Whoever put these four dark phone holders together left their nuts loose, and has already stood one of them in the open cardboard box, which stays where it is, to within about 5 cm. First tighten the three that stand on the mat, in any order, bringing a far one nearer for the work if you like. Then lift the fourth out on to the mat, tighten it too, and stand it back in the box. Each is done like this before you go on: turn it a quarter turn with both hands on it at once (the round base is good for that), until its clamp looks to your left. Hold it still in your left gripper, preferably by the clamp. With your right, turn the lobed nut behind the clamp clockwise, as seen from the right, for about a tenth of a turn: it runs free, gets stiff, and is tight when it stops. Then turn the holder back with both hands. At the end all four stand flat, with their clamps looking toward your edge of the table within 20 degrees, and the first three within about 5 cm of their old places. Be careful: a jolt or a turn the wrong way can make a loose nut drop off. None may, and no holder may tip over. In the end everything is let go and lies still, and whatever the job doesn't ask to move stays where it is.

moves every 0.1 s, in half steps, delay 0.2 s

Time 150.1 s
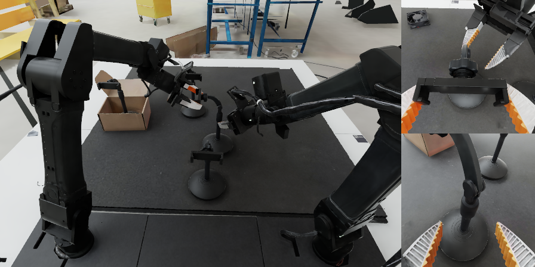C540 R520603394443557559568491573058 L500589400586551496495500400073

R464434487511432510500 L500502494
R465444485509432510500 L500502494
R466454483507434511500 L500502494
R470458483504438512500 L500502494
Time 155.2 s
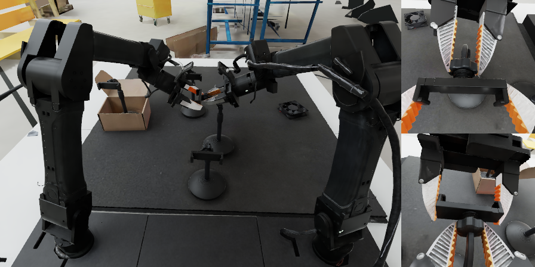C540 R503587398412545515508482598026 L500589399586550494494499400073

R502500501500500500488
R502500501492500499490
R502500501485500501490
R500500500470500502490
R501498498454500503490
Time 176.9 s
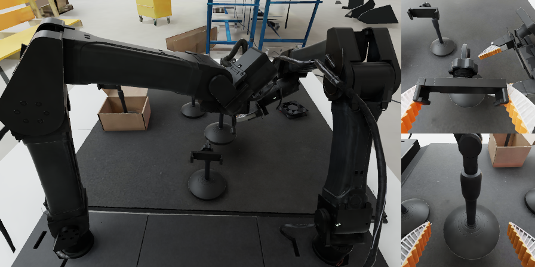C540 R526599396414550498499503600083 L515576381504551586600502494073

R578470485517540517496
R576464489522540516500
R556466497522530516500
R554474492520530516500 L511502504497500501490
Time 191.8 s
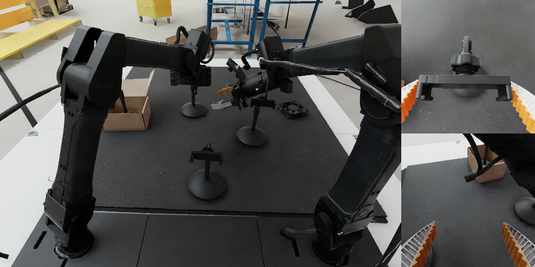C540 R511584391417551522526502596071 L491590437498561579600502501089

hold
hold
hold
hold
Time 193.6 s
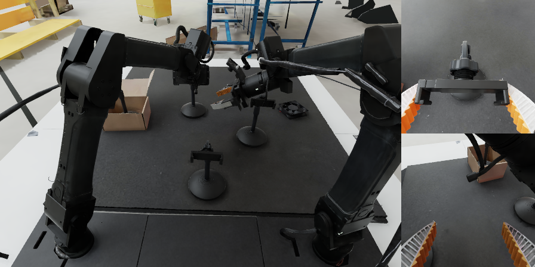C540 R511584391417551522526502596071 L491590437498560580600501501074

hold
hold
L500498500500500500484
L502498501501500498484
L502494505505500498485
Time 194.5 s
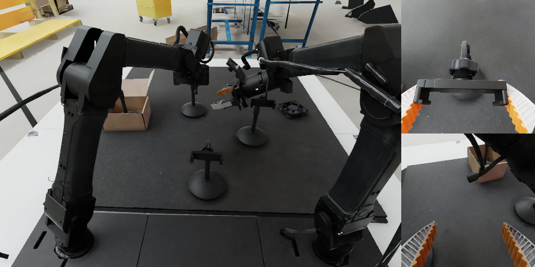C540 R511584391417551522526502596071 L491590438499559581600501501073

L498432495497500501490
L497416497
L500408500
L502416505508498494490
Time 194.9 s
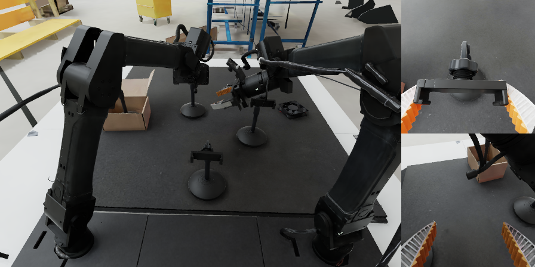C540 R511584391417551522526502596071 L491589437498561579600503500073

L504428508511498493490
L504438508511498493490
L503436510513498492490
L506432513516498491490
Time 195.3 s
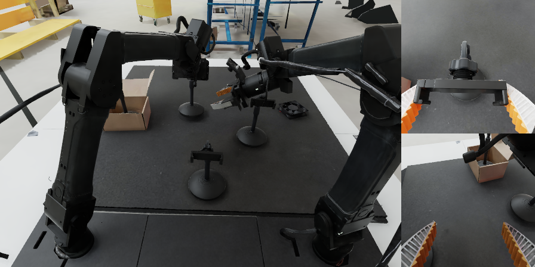C540 R511584391417551522526502596071 L490586436497565576600505500073

L505428515519498490490
L505432515516498491490
L503444510513498492490
L500456506511498493490
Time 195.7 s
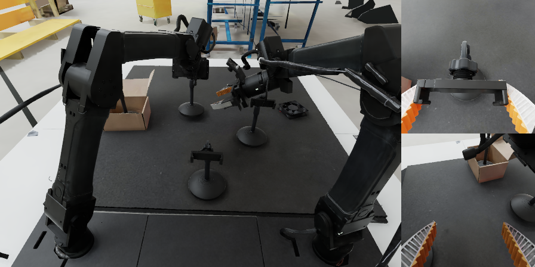C540 R511584391417551522526502596071 L491584436497564577600505499073

L497474501508498496490
L497478501505498498490
L497478501505498498490
L497478501505498498490
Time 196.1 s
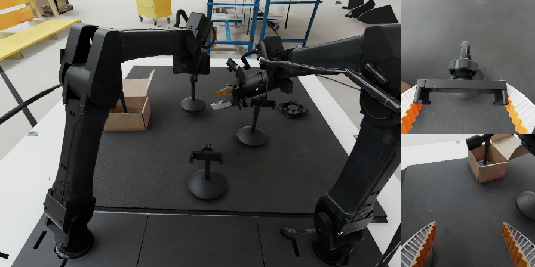C540 R511584391417551522526502596071 L491581437499562578600503499073

L497478501505498498490
L498480499505498498490
L497480501505498498490
L497484501
L499492502
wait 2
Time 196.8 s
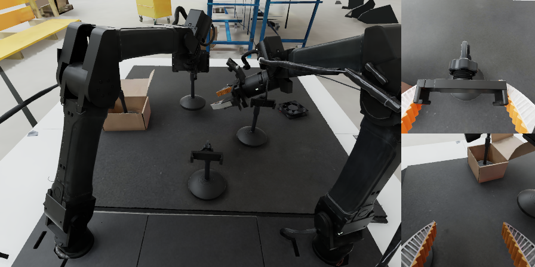C540 R511584391417551522526502596071 L491578437498561579600502500073

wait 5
L489502494500502500490
L476500489503502499490
L453500471
L436504454500506500490
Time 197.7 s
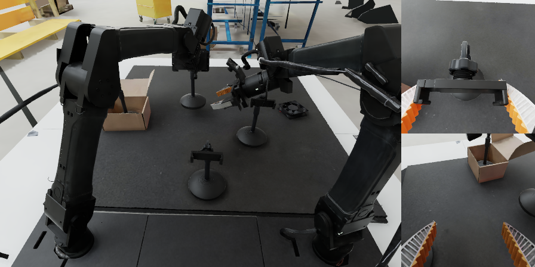C540 R511584391417551522526502596071 L490577438499560580600501501073

L451506459497508501490
R491502507498496499500 L467510450497510501490
R481504517498490499500 L481516440497512501490
R477504522498488499500 L488528434493512502490
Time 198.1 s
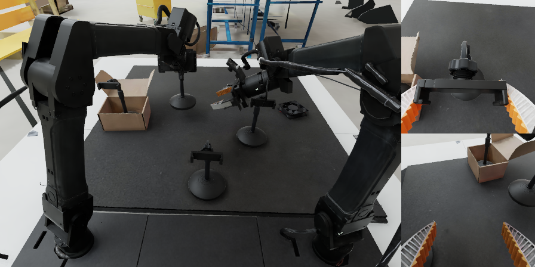C540 R511584391417551522526502596071 L479575432496558582600501504073

R462510540500484500500 L495528424492512504490
R453516549502480501500 L506524417493512502490
R447518553501476503500 L510528412493512502490
R450532550501476503500 L523530406493512502490
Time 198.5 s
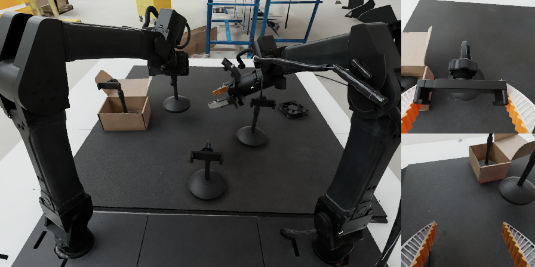C540 R507585395416552518522502598071 L474574422497557582600500503073

R456542546499478502500 L527532406493510502490
R461544539499480502500 L525534411494506504490
R468544531499484502500 L525548413494504504490
R475536521499488502500 L519558418494504504490
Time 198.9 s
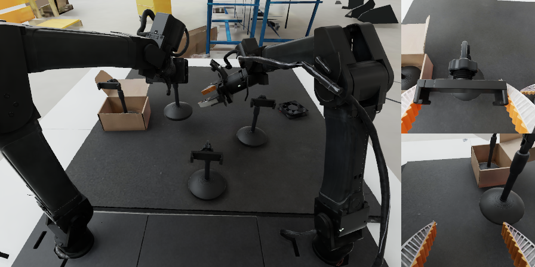C540 R499591404415551510512501599071 L476573409502557582600499498073

R483526513499490502500 L512560436492502506490
R488512509499494502500 L508564454494502506490
R492506506499494504500 L505562468494500504490
R492504504 L504566470495502507490
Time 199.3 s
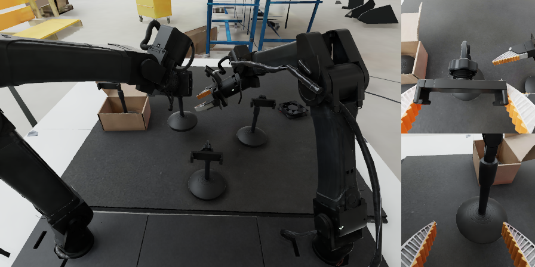C540 R497596407415552506508502600071 L480577398505557582600499495073

R494504504 L504558476494502506490
R494504506 L505552480496502505490
R494504506 L505546485496502505490
R497506503 L503548486495502507490
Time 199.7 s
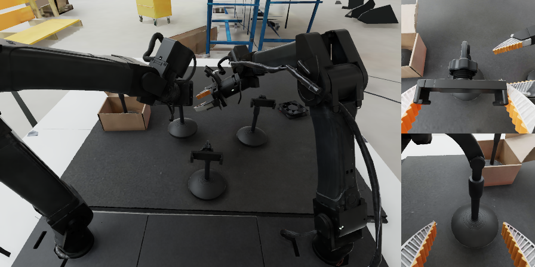C540 R496596407414551505507501600071 L480582395505557582600499495073

R498506499 L503546486494504506490
L501550485493504508490
L502554484492504510490
L500556483492504510490
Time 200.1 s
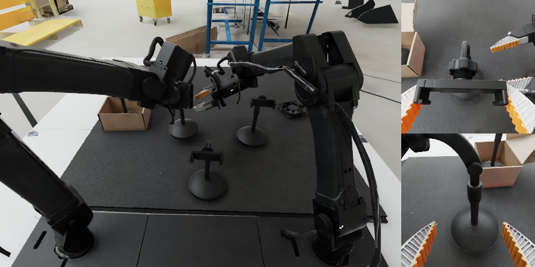C540 R495597408414550504506502600071 L480584395505556582600498495073

L502552484492504510490
L501548485492504510490
L503542486492504510490
L503542486492504510490
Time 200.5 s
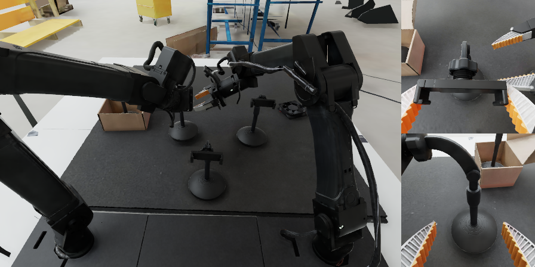C540 R495596408414550504505502600071 L480586394505557582600498495073

L501544485490504509490
L501544485490504509490
L501540485490502509490
L501532490493502508490
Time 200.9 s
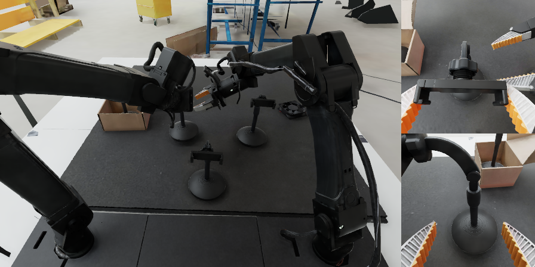C540 R495597408414550504505502600071 L480586394505557582600498495073

L502524494494502506490
L497520497495500507490
L496514499496500505490
L496508499
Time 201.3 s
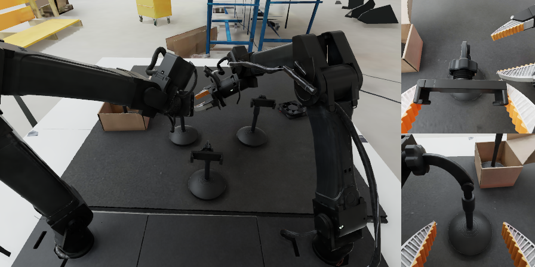C540 R495597408414550504505502600071 L481589393505558581600500494073

L496508499
L496508499
L496508499
L496508499
L496508499
L496508499
L496508499
L498506499
L499506497
L499506497
L499506497
L499506497
L499506497
R491508495498492499500 L499506497
R483516489496484499500 L499506497
R461526490498470499492 L499506497
R442536484496458499492 L499506497
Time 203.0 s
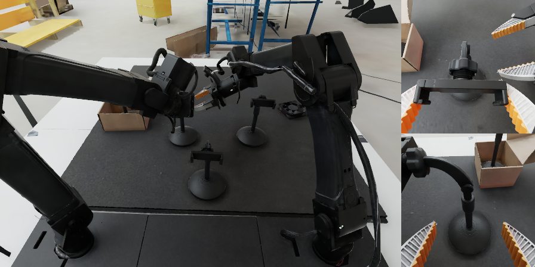C540 R495597409414551503504502600071 L481590393505558581600500494073

R433538478497456501488 L499506497
R435540468496458501491 L499506497
R453530466494468500492 L499506497
R465516473495476502500 L499506497
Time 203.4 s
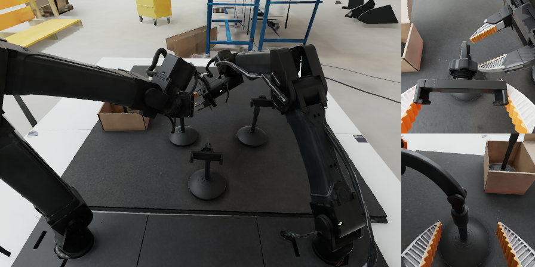C540 R486603411415551489487500599058 L481590393505558581600501494073

R485506478495486502468 L499506497
R494500481495492502469 L499506497
R500500483495494502471 L499506497
R500498489497496501486 L498506495
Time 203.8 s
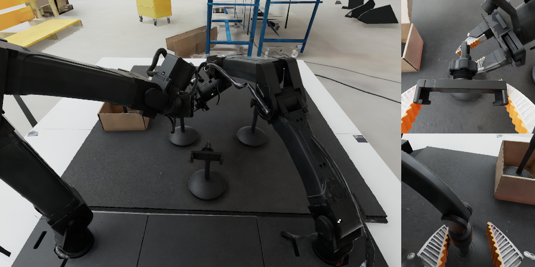C540 R480606409417552480477501597031 L480590393504558581600501494073

R498488493499496502493 L498496495
R500478494497498501494 L498488495495500502490
R499466497497500501494 L500476494
R498454499499500504504 L501462496497502501490
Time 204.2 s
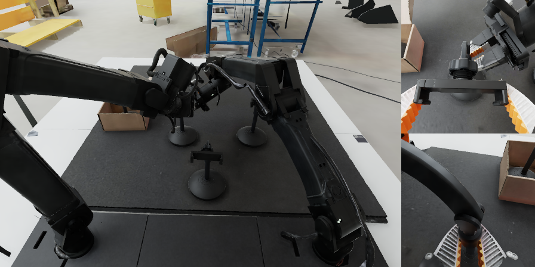C540 R480606408417551478475501597016 L480590393504558581600501495073

R495452507501506504500 L501460496500508500490
R496454511502512505500 L501464496501514498490
R495458513502520505500 L499470496501522498490
R496454516504528506500 L502468494501532496490
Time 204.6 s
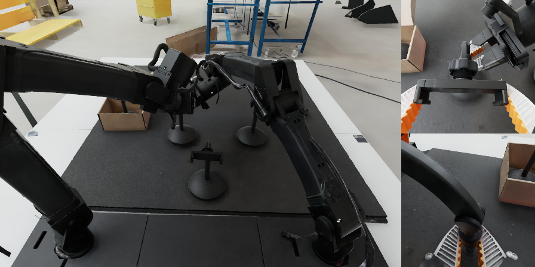C540 R480604408417552477474502597016 L480588393503560580600502495073

R499446521509534505500 L502462494506538496490
R497446527511540504500 L500464494506544494490
R497446531511544504500 L499466497509548493490
R499446532511548504500 L499466497509554493490
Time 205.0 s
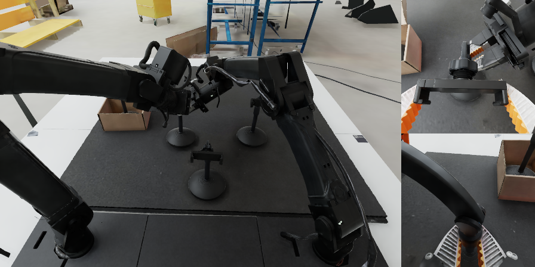C540 R479605407415551483484505599016 L479588393510563577599503484073

R502446535512554502500 L498468499511560493490
R505446534514560503500 L500468500511564493490
R507446534514564503500 L500470500511566493490
R509448535513564505500 L498470499511566493490
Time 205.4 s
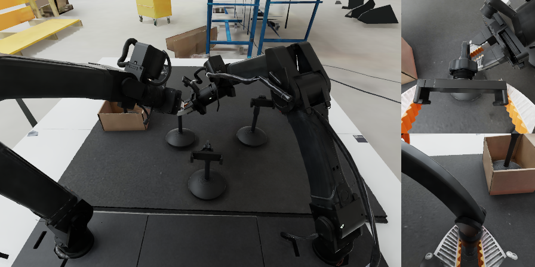C540 R479605407415552500504507600016 L475588394527564572593501464073

R509448535513564505500 L496470501511566493490
R511450534515566505500 L497470503511566493490
R518450534515568505500 L502470505511568493490
R522452533516568504500 L502470507509568493490
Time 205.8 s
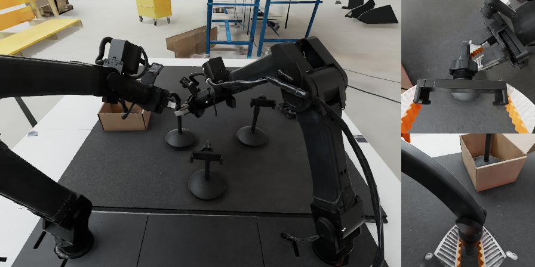C540 R479605407419555521529506596016 L471588395546564562581498442073

R522452533514568503500 L502470507509566493490
R523454530516568504500 L501472504509564493490
R525454526516568502500 L501472503509564493490
R528454523516568502500 L502472501507564492490
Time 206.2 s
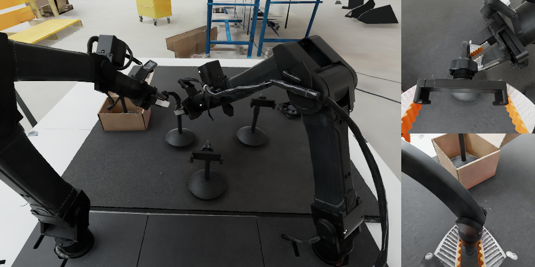C540 R479605409428556541553506584016 L468588399562563547562497422073

R528456523517566500500 L502470501507562492490
R529456519517566500500 L502470501505560491490
R531458515518562498500 L503470497505558491490
R531458513518560496500 L506470496504556489490
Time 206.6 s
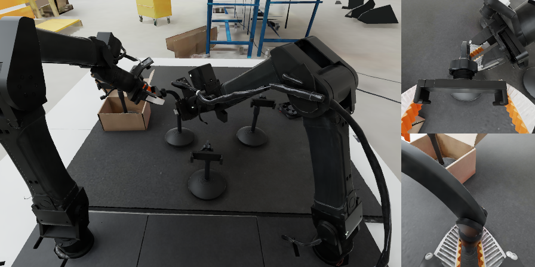C540 R479605410442557559574506567016 L466588404572563529539496408073

R530458511517556495500 L506468496504552489490
R529458508517552493500 L503466497504548489490
R523458508517546493500 L501466498504540489490
R518458509517540493500 L498466499503534491490
